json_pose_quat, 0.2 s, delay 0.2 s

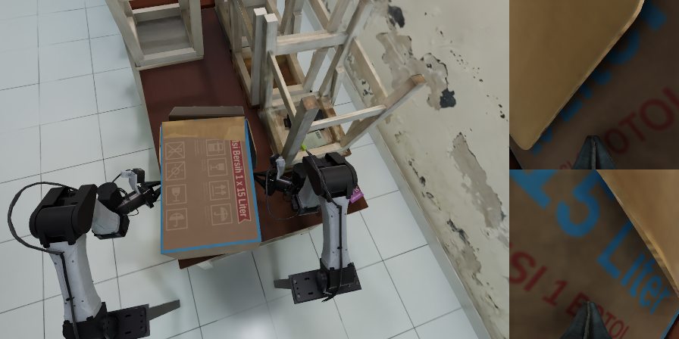R 395 -173 142, 54 80 -26, 59 -58 -56, 0. L 417 154 140, 51 -82 -26, -61 -55 57, 0. Camera 46 -36 1065, 37 -14 -92, -18 -98 7
{"right": {"position": [0.395, -0.173, 0.142], "rotation": [0.436, -0.782, -0.139, -0.423], "gripper": 0.000}, "left": {"position": [0.417, 0.154, 0.140], "rotation": [0.446, 0.778, -0.154, 0.415], "gripper": 0.000}}

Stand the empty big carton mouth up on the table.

{"right": {"position": [0.385, -0.146, 0.161], "rotation": [0.473, -0.751, -0.194, -0.418]}, "left": {"position": [0.406, 0.127, 0.159], "rotation": [0.480, 0.749, -0.205, 0.407]}}
